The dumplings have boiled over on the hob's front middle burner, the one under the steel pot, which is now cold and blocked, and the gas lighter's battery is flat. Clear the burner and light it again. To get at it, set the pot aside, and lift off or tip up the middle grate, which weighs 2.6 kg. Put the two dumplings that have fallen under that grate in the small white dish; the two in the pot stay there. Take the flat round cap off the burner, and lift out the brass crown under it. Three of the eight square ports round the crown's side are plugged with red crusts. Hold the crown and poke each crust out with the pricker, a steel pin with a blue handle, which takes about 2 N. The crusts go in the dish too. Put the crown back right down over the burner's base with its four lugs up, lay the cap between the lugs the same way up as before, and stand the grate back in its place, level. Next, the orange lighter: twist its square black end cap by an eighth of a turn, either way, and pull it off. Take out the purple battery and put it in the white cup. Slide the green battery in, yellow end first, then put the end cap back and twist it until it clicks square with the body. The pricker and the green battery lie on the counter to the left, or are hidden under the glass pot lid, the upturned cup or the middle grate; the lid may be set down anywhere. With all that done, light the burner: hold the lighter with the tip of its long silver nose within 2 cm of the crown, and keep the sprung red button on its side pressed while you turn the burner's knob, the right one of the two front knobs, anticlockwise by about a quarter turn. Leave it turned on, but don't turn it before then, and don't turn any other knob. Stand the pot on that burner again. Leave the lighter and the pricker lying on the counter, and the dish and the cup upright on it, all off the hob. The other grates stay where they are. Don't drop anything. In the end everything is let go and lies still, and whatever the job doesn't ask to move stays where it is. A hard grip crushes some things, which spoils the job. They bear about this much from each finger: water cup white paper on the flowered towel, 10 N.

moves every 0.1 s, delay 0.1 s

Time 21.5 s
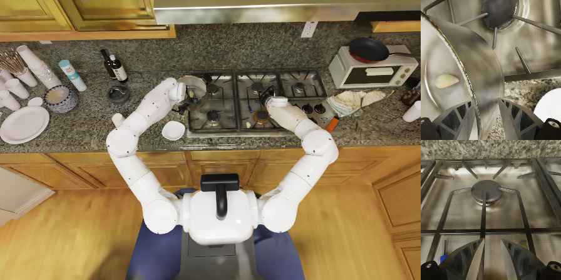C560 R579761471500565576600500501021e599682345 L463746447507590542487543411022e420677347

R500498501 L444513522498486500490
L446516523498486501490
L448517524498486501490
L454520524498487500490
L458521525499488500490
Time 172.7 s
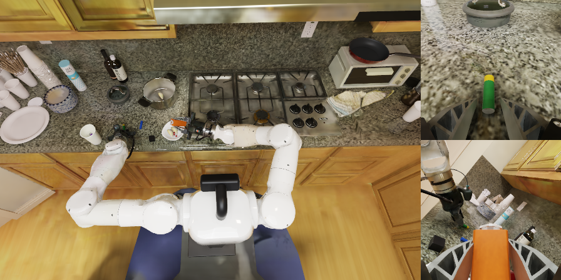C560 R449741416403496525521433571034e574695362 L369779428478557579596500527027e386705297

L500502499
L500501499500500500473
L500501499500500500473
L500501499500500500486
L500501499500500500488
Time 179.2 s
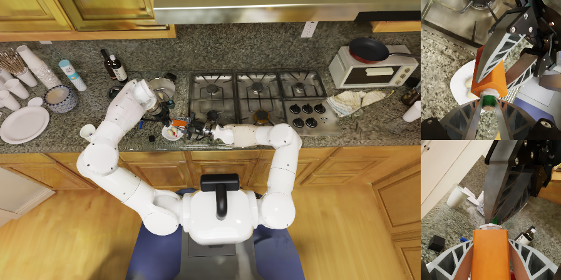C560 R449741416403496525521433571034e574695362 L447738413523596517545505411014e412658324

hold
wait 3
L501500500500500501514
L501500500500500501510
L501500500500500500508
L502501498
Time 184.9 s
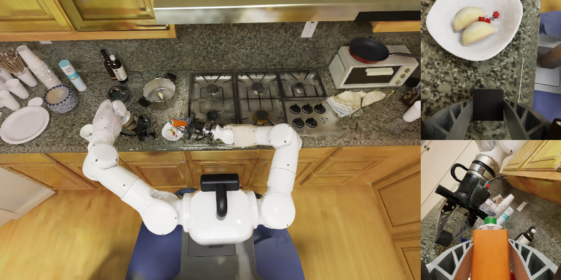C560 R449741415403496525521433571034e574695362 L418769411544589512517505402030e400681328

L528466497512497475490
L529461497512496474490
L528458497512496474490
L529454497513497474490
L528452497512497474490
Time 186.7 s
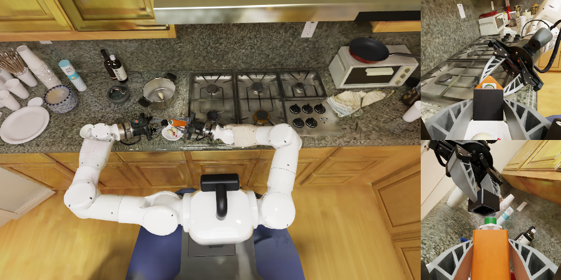C560 R449741415403496525521433571034e574695362 L441736410586532540535519408030e387697303

L506497502
L507499502
L507500502
L508502502
L507503503
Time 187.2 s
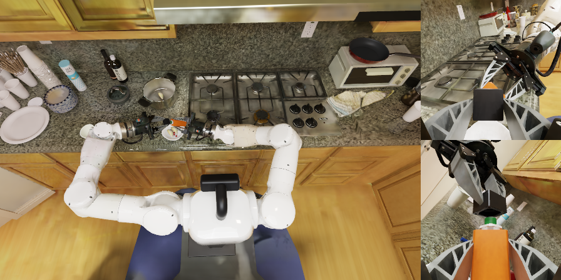C560 R449741415403496525521433571034e574695362 L444735411586532540535520408030e387696304

L507504502
L506504502
L506505502
L506505502
L506506501
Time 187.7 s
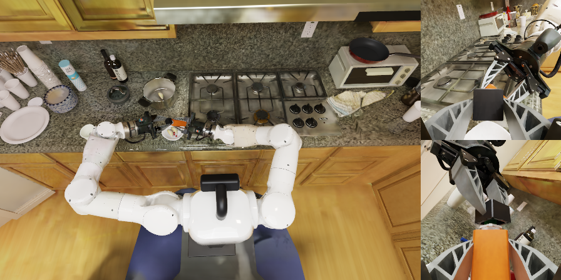C560 R449741415403496525521433571034e574695362 L446736412586532540535520408030e388695306

L506505501
L506505502
L506505502
R498498498 L505504500
R497499497 L503502500
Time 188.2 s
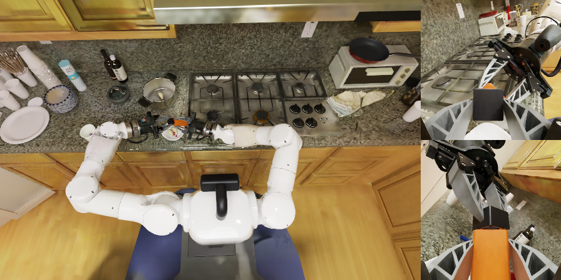C560 R450741416403496526522433571034e574695362 L448738413586532540535520408030e388694307

R498500498 L502501500
R498500498 L502501499
R498499498 L502501499
R498499498 L502501499
R498499498 L502501499
R498499498 L502501499
R498499498 L501501499496497498490
R498499498 L501501499492493495490
R499499498 L501500499488489492490
R499499498 L501500499486486491490
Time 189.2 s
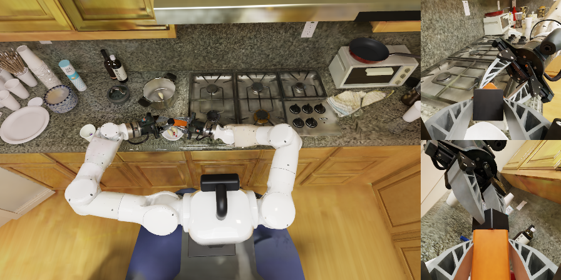C560 R450741416403496526522433571034e574696362 L448738414584532543542511410030e388697304

R499499498 L501500499485485491490
R499499498 L501500500485486491490
R499499499 L501499500485486491490
R499498499 L501500500485485491490
R499498498 L501499500485485491490
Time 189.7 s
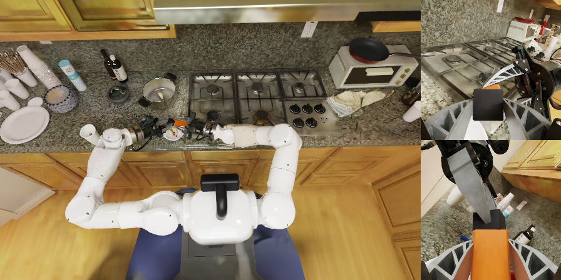C560 R450741416403496526521433571034e574696362 L448739413576533557565475428030e386709293

R499498498 L500499500485485491490
R499498498 L500500500492491495490
R499498498 L500500500498498498490
R499498498
R499499498
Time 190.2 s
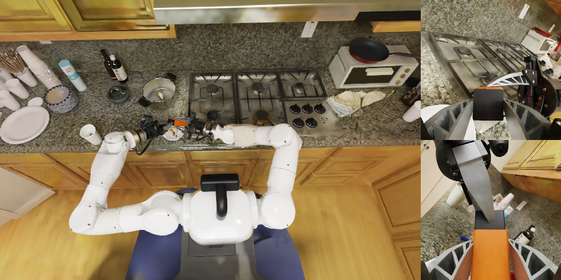C560 R450741416403496525521433571034e574696362 L448738413571534562571461441030e387715289

R499499498
hold
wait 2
L500501500500500501527
L500501500500500501527
L501501500500500500520
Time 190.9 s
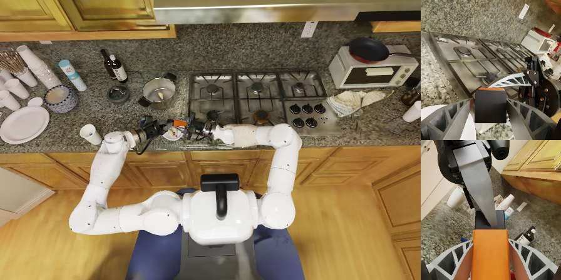C560 R449741415403495524521433571034e574696362 L448739413571534562571461441044e387715289

R503502504
R503502504
R503502504
R502501503
R502501503
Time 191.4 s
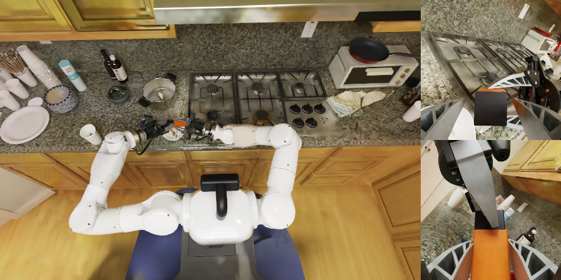C560 R449741415403496525521433571034e574695362 L449739413571535562571461441056e387716289

hold
R507497496506499499490 L492489490496499496500
R513493489511497498490 L485478479491499491500
R524486483519495497490 L495476476488500484500
R532482480524494496490 L507484477484501479500
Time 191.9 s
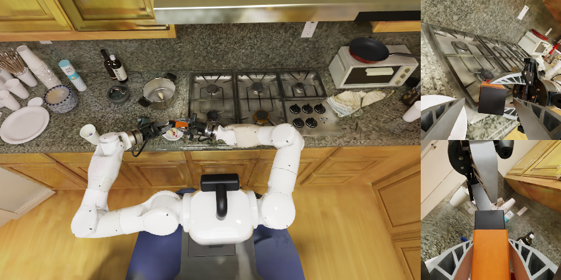C560 R453739412402495521517424563034e577694360 L447734407574534558566449445056e388718287

R536481480526494496490 L518494481481504478500
R537481482526494496490 L522498485482505479500e496482507
R537481483526494496490 L529501490482509480500e493467519
R537481483526495496490 L534500493482511480500
R537481483526494497490 L539498498482514482500
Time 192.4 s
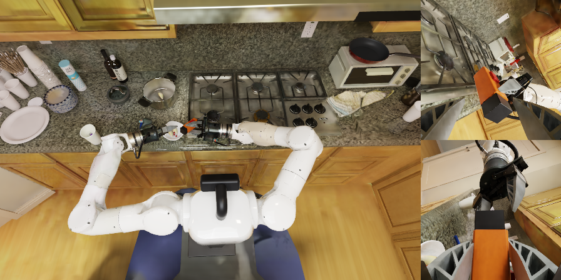C560 R469732401400497505504403523034e591688353 L459729399590516541533414461056e388711292

R537481483526494497490e531497475 L544496499483516483500
R534483487524495497490 L548496501485516487500
R531483489522496498490 L550495502487515489500
R518489495512498499490 L530496502493509494500
R506493500503500501490 L509500501498503498500
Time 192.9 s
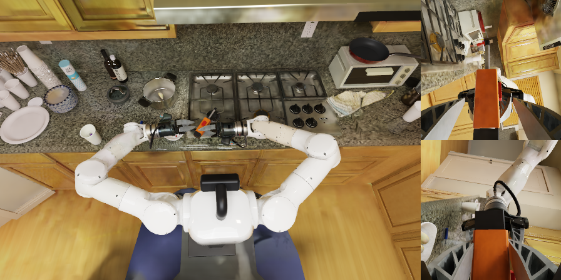C560 R485725393400503494498402482034e603686343 L482724399599497514500402480056e393689320

R500497499 L498500502
R499498499
hold
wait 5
L509498498
L518496496
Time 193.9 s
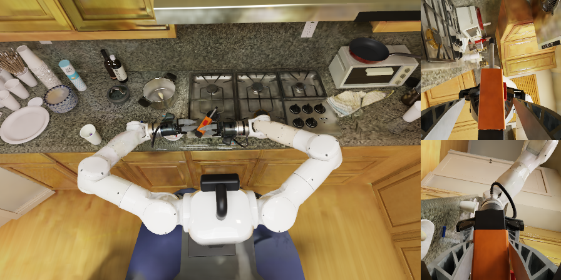C560 R486724393400502494499402481034e604685342 L483724400599496514499402481056e395688323

L522496495
L520497497
L519499499
L518499500
L511500499
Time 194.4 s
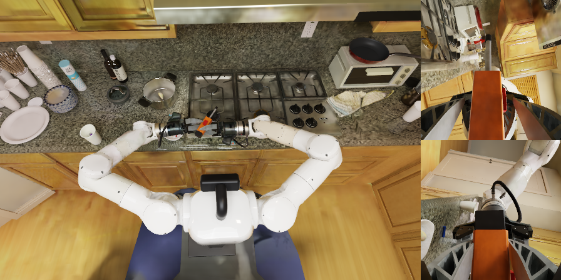C560 R486724393400502494499402481034e604685342 L493723400599495514498402480056e396687325

L505501498
L502501499501500500465
L501501499500501500465
L501501498500501500477
L501500498500501500487
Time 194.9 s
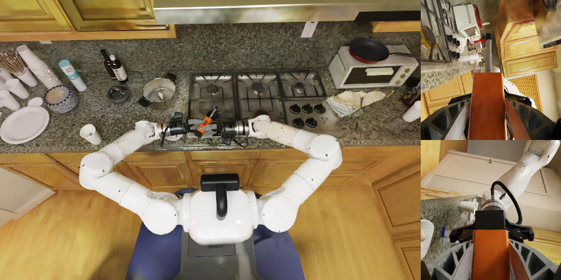C560 R486724393400502494499402481034e604685342 L494723400599495513498402480035e397686326

L501500498500500500487
L501500498500500500487
L501500498
hold
hold
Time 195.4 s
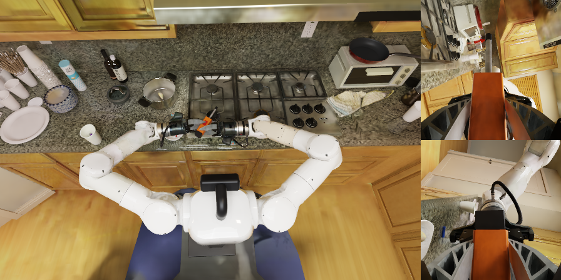C560 R486724393400502494499402481034e604685342 L494723400599496514498402480035e396686326

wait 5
R500500501500500499521
R500500501500500499521
R501501500501500499516
hold
hold
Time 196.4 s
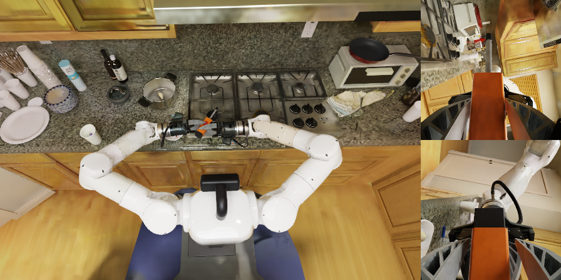C560 R486724393400503494498402480054e605685341 L494723399599496513498402480035e396686325

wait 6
R518500501
R537499502499501501500
R551495511494509502500 L504500501512498503490
R555491515489515503500 L508499501525496506490
R557490515485521505500 L512497499529497507490
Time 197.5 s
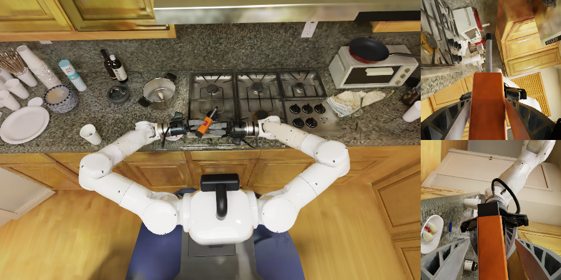C560 R502724395400503503497401489054e613688330 L495723400599498516504407463035e396687325

R558490517483525507500 L512498500529497507490
R559492516481525507500 L513500502529497508490
R559492517482525507500 L513501502529497508490
R558492517483525508500 L514500503529497508490
R558493516483526509500 L514501504529497509490
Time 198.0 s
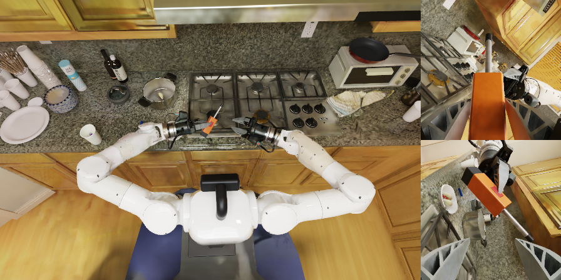C560 R530725404410506544506403524054e624701301 L501724402597504523520441422035e395686323

R559495515483526509500 L515501504529498509490
R560498514483526509500 L515502504528499510490
R559506514481525508477 L516504505528499511490
R556510513480524507477 L516503507528499511490
R555511513481524506486 L516503506528499511490e505497508
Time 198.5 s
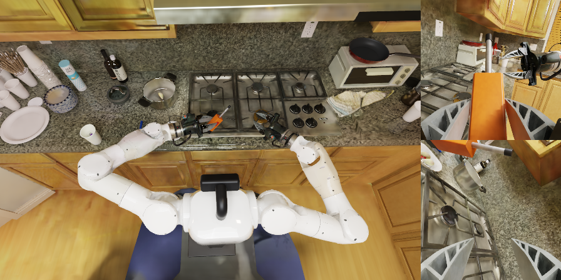C560 R557726412434516574529415545039e623721281 L507726405595508529530488405035e397685325

R554512512481524505500 L516504507528499511490e506497508
R553513512481524505500 L517503507528500511490
R552513513482523505500 L518504507528500512490
R553515514481523505500 L517504508527500513490
R554514516481523504500 L517504508527501513490
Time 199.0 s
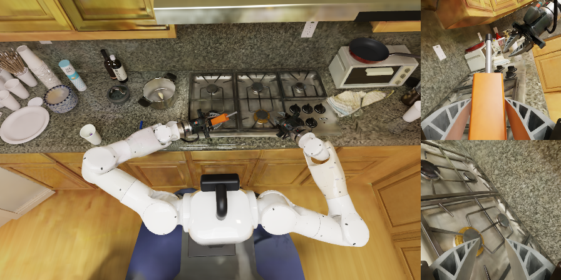C560 R589735420472544585562441551031e623718283 L515728411592514537526548416035e402681331

R553512517482523503500 L517504509527501514490
R553513517482523503500 L517505510527501514490
R553516517481523503500 L518503510527502514490
R554516518481523503500 L518504510527502514490
R554517518481523503500 L518504512527502515490
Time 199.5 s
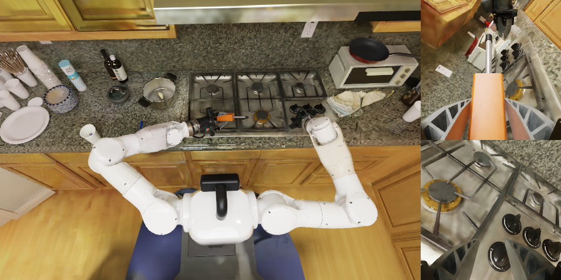C560 R614744426498568573584462538031e625704297 L522731416588519543508584446035e408677337

R555520518480523503500 L519504512526503515490
R555524518480523502500 L519503513526504515490e519496514
R554525518480523501500 L518504513526503516490e519497514
R544525516482519502500 L519504513526503516490
R537522516485516501500 L521503512525505516490
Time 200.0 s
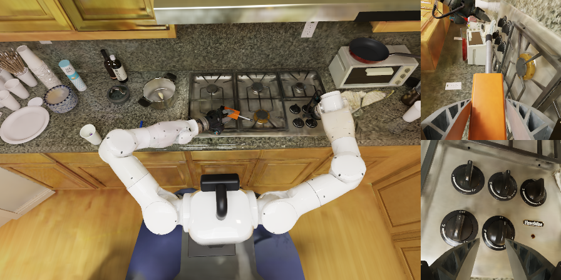C560 R642757432516590541597479510031e616686325 L530734424584524549478597490035e418673344

R518511513492509499500 L520505514525505517490
R504503510497502497500e477504527 L518505516525504518490
R496500506 L520505515525505518490
R499497503 L520506516525505518490
R499497503 L519508517524505519490
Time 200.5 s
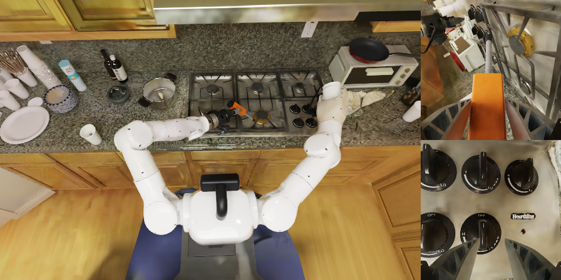C560 R649762435519594529598479502031e602687344 L539737432579527554449579534035e434669350

R501499502 L520508517523506520490
R500499502 L521507519524506520490
L521507520524506520490e539501506
L519509518520506518490e535503504
Re495496503 L518508518518505516490
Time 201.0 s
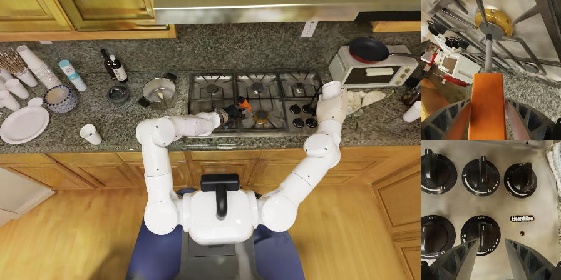C560 R649761436520593530598479502031e602687344 L549742442574532559433533566035e454666353

Re495496503 L510505511510503509490
R500497502 L504502502503502502490
hold
R502501498
R501501498
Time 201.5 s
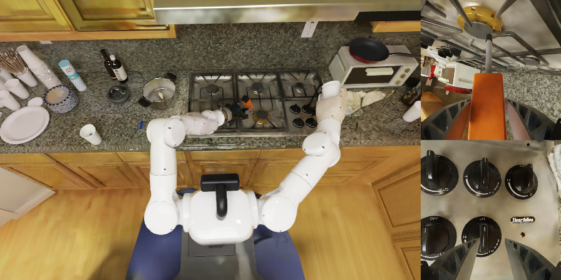C560 R649761436520593530598479502031e601686345 L552744445573533560432521570035e461667354

hold
hold
hold
hold
hold
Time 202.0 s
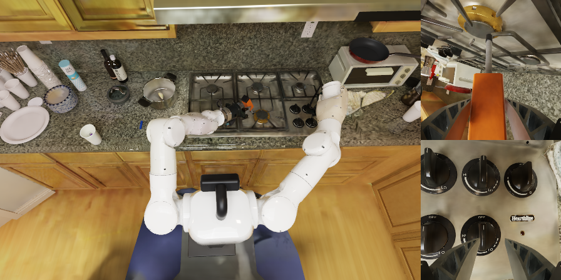C560 R649761436520593530598479502031e601686345 L552743445573533560433521571035e461668354

R499511501 L501508501499500501490
R499521501500501501500 L501516502498500502490
R498525498 L503519501498501502490
R501520497 L505516500
R501516498 L506514500
R500516498 L507514500
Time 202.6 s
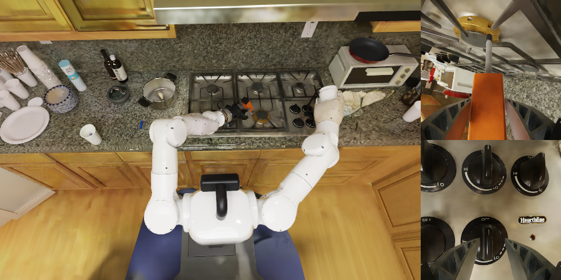C560 R648770437519593530598479501031e602689345 L553750446573535559433522571035e462671356

R501510498 L504509500
R501505498 L502504499
R501502499501500500469
R501501499501500500469e500496499
R500500498500501501482e498497501
